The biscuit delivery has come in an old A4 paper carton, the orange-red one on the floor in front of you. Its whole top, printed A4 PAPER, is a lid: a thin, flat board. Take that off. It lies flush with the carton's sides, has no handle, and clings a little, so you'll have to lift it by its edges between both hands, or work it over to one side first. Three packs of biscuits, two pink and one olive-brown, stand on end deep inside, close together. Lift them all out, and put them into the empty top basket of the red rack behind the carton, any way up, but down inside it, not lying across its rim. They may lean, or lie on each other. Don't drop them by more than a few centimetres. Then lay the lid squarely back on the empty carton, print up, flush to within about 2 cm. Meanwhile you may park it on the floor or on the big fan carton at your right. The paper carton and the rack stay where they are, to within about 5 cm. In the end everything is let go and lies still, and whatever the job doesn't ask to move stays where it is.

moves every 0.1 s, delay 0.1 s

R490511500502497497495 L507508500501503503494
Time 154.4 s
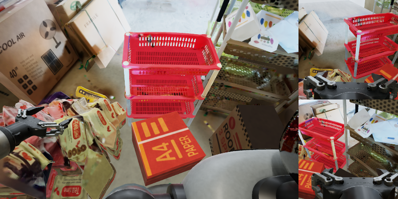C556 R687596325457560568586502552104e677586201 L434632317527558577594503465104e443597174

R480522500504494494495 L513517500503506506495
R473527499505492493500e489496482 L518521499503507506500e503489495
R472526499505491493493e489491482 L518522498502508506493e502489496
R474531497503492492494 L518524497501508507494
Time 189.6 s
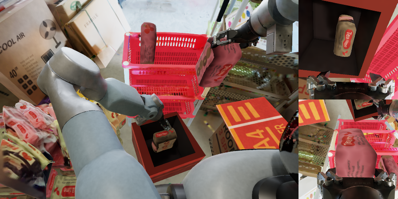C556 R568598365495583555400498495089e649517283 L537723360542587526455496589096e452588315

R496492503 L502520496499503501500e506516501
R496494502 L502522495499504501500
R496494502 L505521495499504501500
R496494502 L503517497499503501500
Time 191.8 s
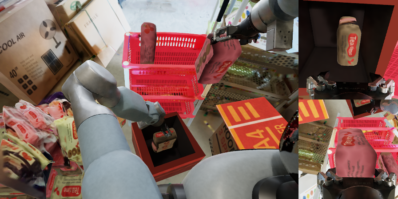C556 R566595367495582557400497495088e649517284 L542740358543588520466496594096e462600318

R500501534 L498533498
R500502534e494513525 L497532500
R499502536e494516527 L498531502
R498502534 L498530502
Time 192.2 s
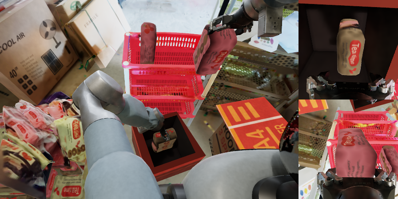C556 R566595381495582557400498495088e646520291 L542752358544588519466496594096e466609318

R497500534 L498527502
R497499535 L497526502e506526491
R499500536e490515523 L497526501e506526489
R500501537e490517524 L499522502
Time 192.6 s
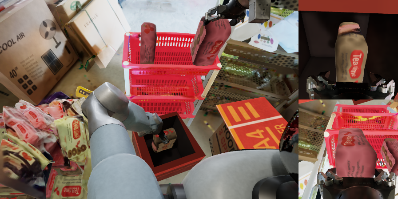C556 R565595395495582557400497494088e641523299 L541763357543588519467496594096e470618315

R498502536 L500516503
R496500533 L500513504
R498501534 L500507503501500500470
R498505535e485516520 L500502502501500500470
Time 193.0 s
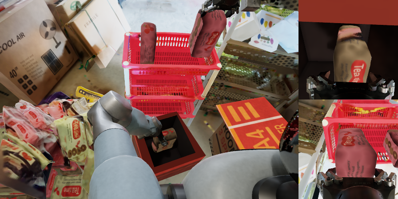C556 R565596409495582556400497495088e637529308 L541770357543588519466496594092e473625313

R499512531499501500490e486519520 L500499502500500500460e495504496
R498518526 L500499502500500500460e495504496
R498525519498500501490 L501499502500498499460
R499532513 L500499501500499500460
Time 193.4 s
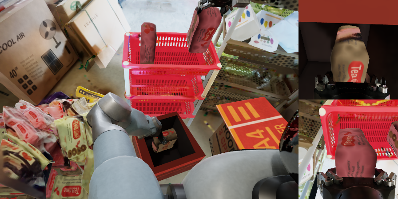C556 R565601421495583556400497495088e632535315 L541770358543588519466496594073e472625312

R500536506497500499490 L500489501
R499537501497500499490 L500479501
R498535500 L502468504
R500536498498500499490 L503463505
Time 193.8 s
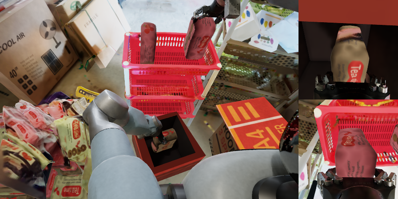C556 R564614424494584554400496495088e630541319 L540766357542589519466496594072e469622313

R501531497 L504460503e476477501
R500524498e502514506 L504459503e476477499
R499518498e502512505 L505461503
R498511497499500500516 L506460504
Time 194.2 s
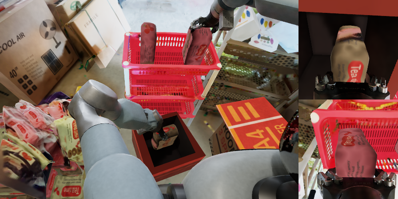C556 R565625424495585553400497496088e630545321 L540752357542589519465496594072e461612314

R498504497499500500516 L504459503
R498504497499499500514 L504458504
R498505497499499500505 L504458505
R499500493 L505458505
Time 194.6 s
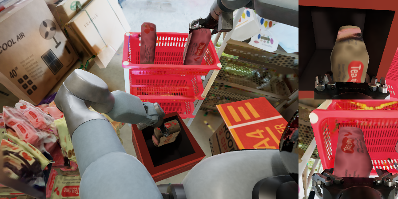C556 R565626425495585553400497496103e631546321 L540738357542589519465497594072e455603314

R500496489e501490495 L504457505
R500491488e502487493 L504457504
R501489488 L504457504e483482491
R501490487 L504457504e483484491
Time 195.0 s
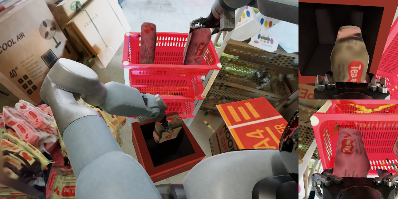C556 R564623421495585553400496496103e632543319 L540723357542589519465497594072e449593313

R501490487 L505458505
R500489487 L505457505
R500488487 L504457504
R500488487 L503457504
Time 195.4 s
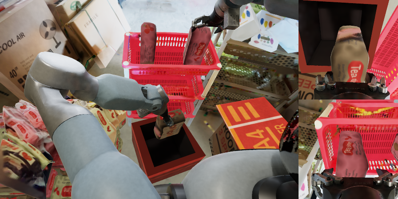C556 R565618417495585553400497496103e634540317 L540708357542589519465497594072e444586310

R502489487 L503457505502498499490
R504490487 L503456506502495499490
R504490487 L503457506502494498490
R505490487 L503457506503492498490
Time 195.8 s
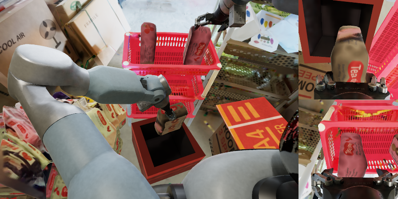C556 R566613412495585553400497496103e637537314 L540693357541589521460497592072e440579307

R506490487 L501457507503489499490e493477492
R507491488500500499500 L502458505502490499490e497474494
R507491489 L501458506503489499490
R508492488501500499500 L499459506503488499490
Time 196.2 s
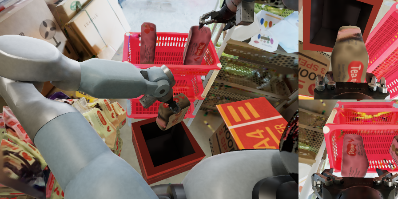C556 R569609408496585553400497496103e641535310 L540679358538588529445497584072e437571304

R509492489 L502459506503489498490e498479493
R508493488 L502458507503488498490e501474495
R509492488 L500458507504488499490
R509492488501500499500 L501457506504488499490
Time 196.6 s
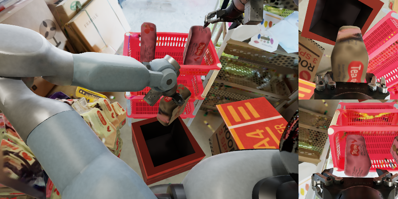C556 R572605404496584554400498497103e644534306 L538665360533587537430497571072e436564301

R509492489 L503455507503488498490
R509493488 L503455508503488499490
R510492488 L503455508504487499490e507476498
R509492488 L503455507504487498490
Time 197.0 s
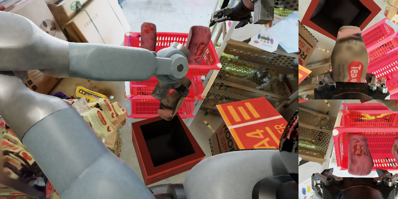C556 R576601400497583555400498497103e648532302 L537651361525587543416497555072e437557300

R509492489501500499500 L502455508504488499490
R509492489 L502455508504488499490
R509493488 L503454508504488498490
R510493488 L502454509504487498490e507488500
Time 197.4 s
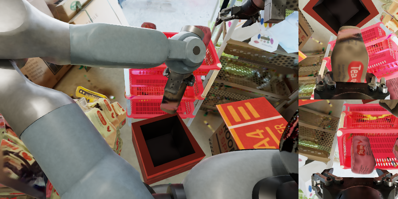C556 R580597396497583556400499497103e652531298 L536636361516586548407497537072e441548299

R510493488500500499500 L502454510505487499490e508489501
R506496492 L503454509504488498490
R502499495 L503455508504488498490
R502501496 L502458509504489498490
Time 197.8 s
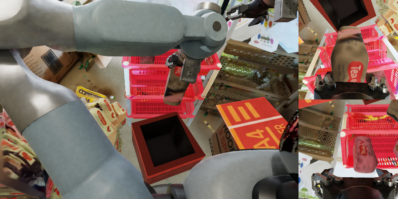C556 R583594393498582557400499498103e655531295 L535622363506585552401497517072e445542299

R502502497 L503471507503494499490
R501502498 L502475507503495499490e509479491
R501503498 L502476505503495499490e510476489
R501503498 L501474507504496499490
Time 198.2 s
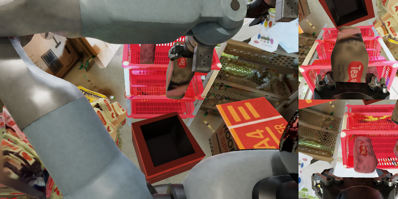C556 R583594393498582557400499497103e655531294 L535612363501585553400498505072e449535298

R501503498 L500479506503496499490
R501502499 L501483505502497499490e508483491
L503484504502498499490e510480489
L501485506503498500490
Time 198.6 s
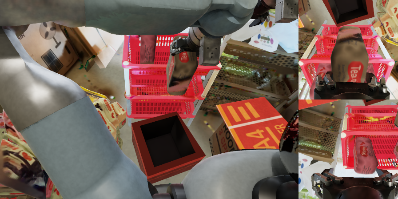C556 R583594392498583556400500497103e655531294 L535607364498584554400498499072e452529295

L502487505503499500490
L502488504502499500490
L502488504e507485489
L503487504502499499490e508483487
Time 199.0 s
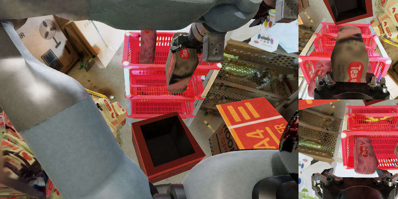C556 R583594392498583556400500497103e655531294 L534605364496584554400498496072e455525293

L501488504
L501492504
L502494503
L503494503
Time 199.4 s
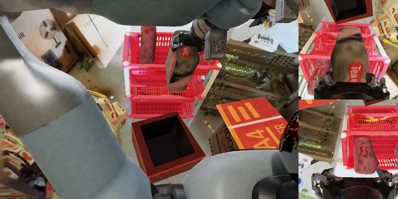C556 R583594392498583556400500497103e655531294 L534603365495584555400498495072e457521290

L503494503
L503494503
L503495502
L502496501
L501498501
hold
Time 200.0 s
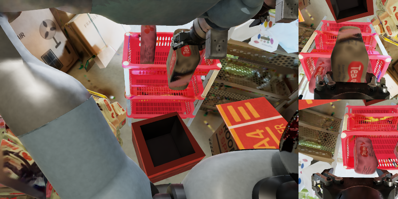C556 R583594392498583556400500497103e656531294 L535602365496583556400498495072e457521290

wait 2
R505506498500499500494 L500500515
R511512497499499500494 L499500530
R514515497498499500495 L497501535
R513517497498499500492 L497503535
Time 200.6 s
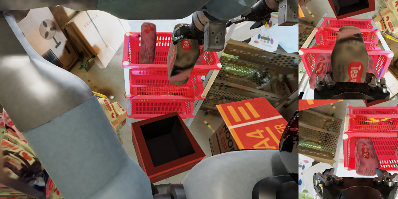C556 R586597392497583556400499496099e658533293 L535601373497583556400499496072e458522293

R513517497498499500493 L498502537
R512517497498498500495 L498503535
R513516497498498500492 L497502535
R514517497498499500493 L498502536
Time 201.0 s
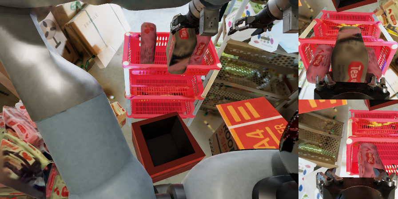C556 R592602390496584554400499494091e663537291 L535601387497583556400499496072e462525298

R513517497498499500495 L497502535
R513517497498498500492 L497502535
R513517497498498500493 L497502536e510518520
R513517497498499501495 L498502535e509520520
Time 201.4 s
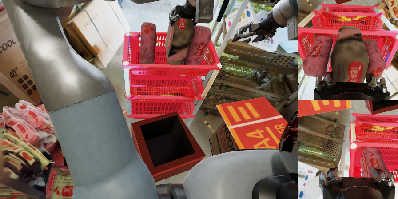C556 R597608389495585552400499492081e667541289 L535601401497583556400498496072e467529304

R513517497498499501492 L500504534
R514517497498499500493 L501504535
R512516497498499500495 L499504534
R511515497498498500494 L497510531
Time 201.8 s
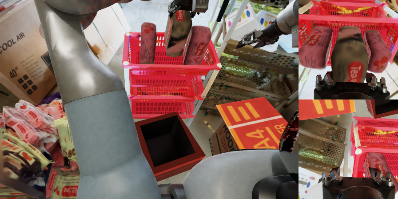C556 R603614388493587549400498490073e671545287 L535602415497583556400499496072e472535311

R512515497498498500495 L497516528e511523517
R513516497498499500492 L498527521e507526517
R514517497498499500494 L501534515498499499490
R514517496498499500490 L503537507
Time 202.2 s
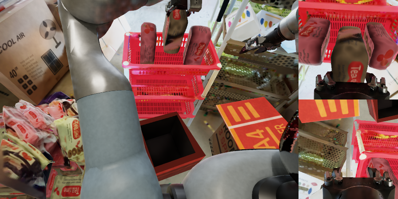C556 R608620387492588547401497488065e674549285 L534609426496583556400499496072e476543317

R514518496498499500493e502495492 L501538502498500500490
R513516497498498500495e499486491 L499538499
R515513498498499499494 L499535499498500500490e497523508
R515513498498499500495 L499533499e497523508
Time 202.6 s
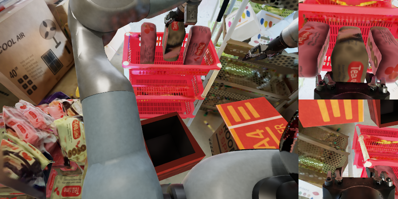C556 R613627385490589544401496486056e675548282 L534623427497584555400499496072e477550320

R515515498498499500492 L502527498
R517514498499499499494 L503521498
R516515498499498500491 L501512499499500500524
R516515498498499500494e497490496 L499506499499500501524
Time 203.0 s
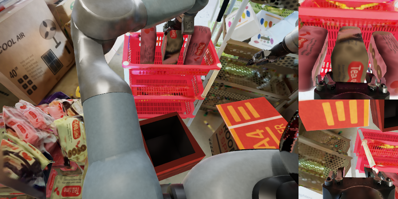C556 R618633384489590542402496483047e675545279 L534632427497584554400499496072e476555322

R517515498498500500492e496490498 L500502499500500500521
R516513499499499499494 L502503497499500500508
R516515498498499499489 L502493487
R515516498498499500492 L502481477
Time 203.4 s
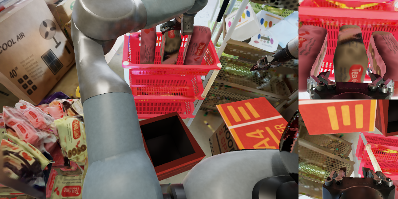C556 R624639383488591540402495481038e674543278 L534632427497585553400499495095e475555321

R516517497498499500495e498496500 L504473474
R516516497498499500495e496493500 L504479473e483493492
R516513499498499500495 L505485472e483497493
R515512499499499500493 L507496469499501497500
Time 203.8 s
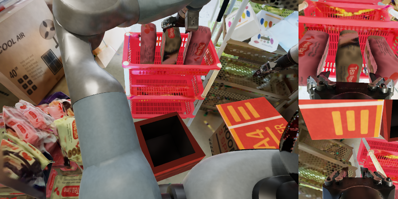C556 R630645381487592537402494479029e674542277 L534622417496584553400499494095e469551318

R514513498499499500495e496494501 L509503467498501496500
R514515496498499500492e493490503 L507510465497501496500
R518513497498499499494 L509514464497501496500
R518513497498499500500 L508517464497501495500
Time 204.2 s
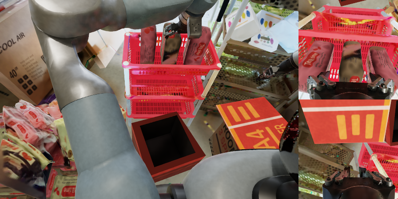C556 R635651380486593534403493477021e673541278 L536623405501586552400505495095e462550315

R517515496498499500494e494494504 L510518464497501495500
R517516496498499500494e491489507 L511519464496501495500
R519513496498498499500 L513519464496501495500
R519512497499499499495 L514520466497501495493
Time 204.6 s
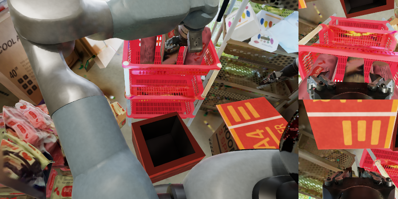C556 R641656378484594531403492475014e672540279 L540628392508587549401512495095e456552312

R517514496498499499500e492493507 L517522467497501495493
R516515494e488489510 L517522468496501495494e493517502
R519513495498499499500 L519523470496501495489e495519504
R519513494498498500500 L521524472497500494491
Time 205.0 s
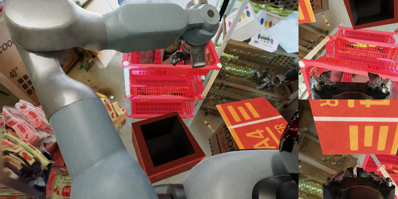C556 R647661376484594529404491474010e670538281 L546635380514588546402519494087e453557312

R518513496e494497508 L522523472497501494494
R519513494498499500500e492496509 L523523474496501495487
R520513493497499499500 L524523477496500495489
R519512495498499499500 L525524477497501495492
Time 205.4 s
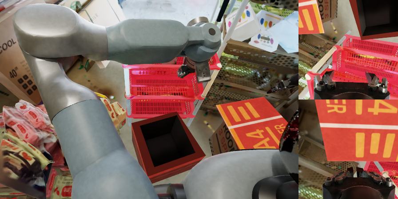C556 R654666373482595526405490472010e669538283 L554643372521588543404527493074e453563314

R517512494498498500500 L525524477497501495487e507523509
R518512493 L525525476496501496488e508525509
R519513493498499499500 L526525476496501495492
R518512492498499500491 L525524477497500495487
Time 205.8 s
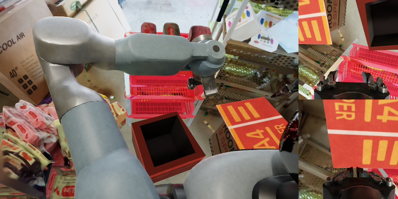C556 R661671371482596523405489470010e670540284 L564652364528587540406533492059e456570317

R519511493498499500491 L525524476496500495489
R520511493498499499500 L525525476496501495492
R519511493498498499500 L523525477497501496487
R518511492 L523525476496501496488
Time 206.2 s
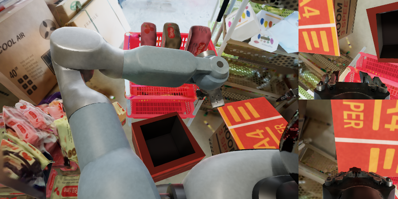C556 R667675367481596520406488468000e671543285 L575659357535586537409541491046e460578320

R519511492498499500500e509513496 L524525476496501495492e511528505
R518511491e509514496 L523525477497500495487e511530504
R518509494499499500500 L525524475496500495488
R517509493498498500500 L526523475496501495492
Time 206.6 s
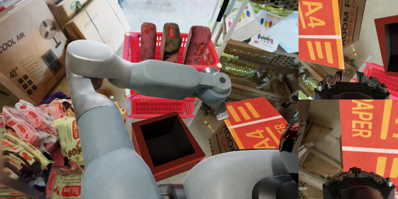C556 R674679364480596518407487466000e673547284 L584668349541585534412547489031e465587322

R519510492 L524524477497501496487
R520511491498499500500e507513497 L523525477497500496489
R519511491498498500500e508515497 L523525477496500495492e512533498
R516509494 L520524478496501496492e510533496
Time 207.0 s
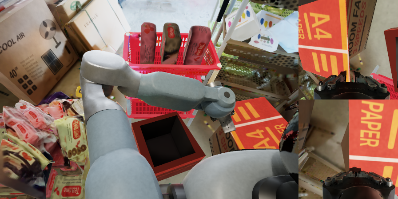C556 R681683360480597514408486464000e675550284 L594676341547582531416553488016e470596323

R513506496499499500500 L518519481497500496493
R512505496 L516514485498500497495
R508504499 L509510489
R505503499 L507509490498500499493
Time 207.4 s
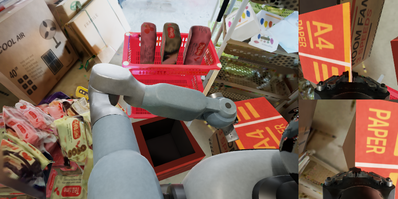C556 R686685358479597513408485464000e676554284 L601682335551581529418556487007e473605322

R505503498499499500500e504507497 L507509491498500498493e503518495
R506503498e504507497 L507510490e502519494
R504502500 L506508490
R503501500 L505505492
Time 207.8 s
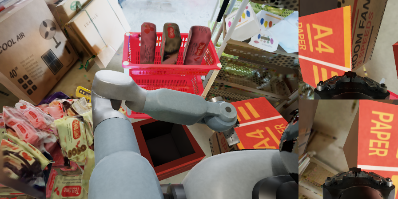C556 R688686357479597512408484464000e677556284 L604685333553580528420558486000e475610320

R503502499 L504505493499500499500
R503502499 L504506494e500513495
R503502499 L503506493e501514495
R503502499499499499500 L504505492498501499500
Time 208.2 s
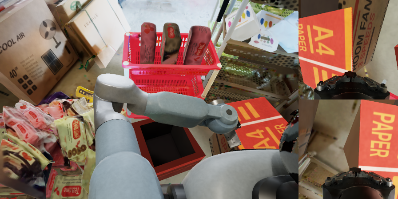C556 R688687357479597512408484464000e677556284 L605686332553580528420559486000e476613319

R502501499 L504504493
Re502503498 L502503496
Re502503497 L501502496
L501501496
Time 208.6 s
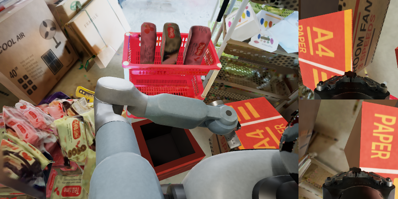C556 R689687356480597511408485463000e677556284 L606687332554580527420559486000e476615319

L501501496
L501501495
L501501496
L501501497
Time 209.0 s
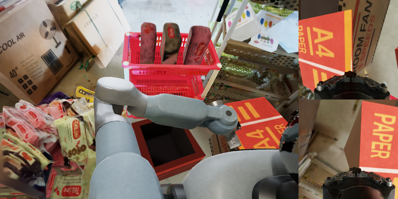C556 R689687356480597511408485463000e677557284 L606687331554580527421559486000e476615319

hold
hold
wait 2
R499512500500499501500 L501512499500499500500
R497524500500498501500 L502523498500498500500
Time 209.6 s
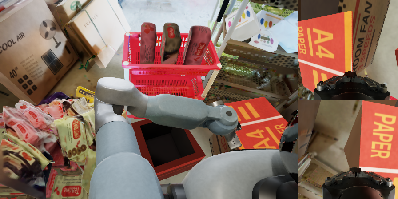C556 R689688357479597511409485462000e677557284 L607688331555579527421559486000e476616318

R496528498 L502529499
R495525500 L503526501e505523489
R492515499 L506516504e507520491
R489506497 L510508503
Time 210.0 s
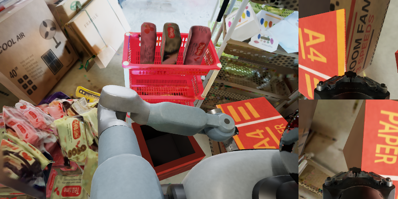C556 R687697356479597510409484461000e676562288 L608697330554580527421559485000e478622316

R486501497 L513500507
R486499497 L512500507
R491499497 L507499505
R491500498 L505496504e502506497
